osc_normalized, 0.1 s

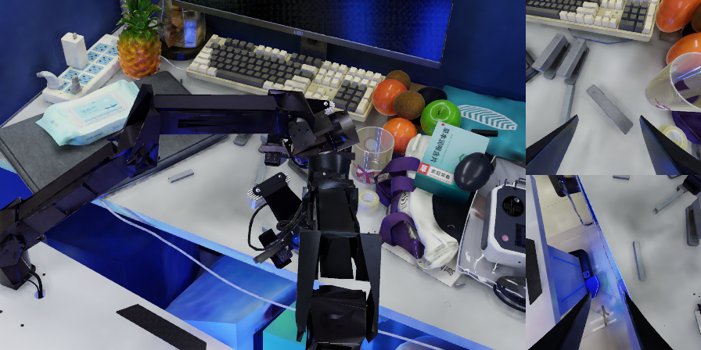R 234 -95 100, 15 54 -83, 96 -29 -1, 39. L 479 -15 69, 60 26 -76, 39 -92 -1, 87. Camera -461 -510 1024, 61 39 -69, 54 -84 0

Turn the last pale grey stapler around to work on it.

[0.000, 0.000, 0.000, 0.000, 0.000, 0.000, 0.09, 0.020, -0.005, -0.053, 0.004, 0.004, 0.000, -0.99]
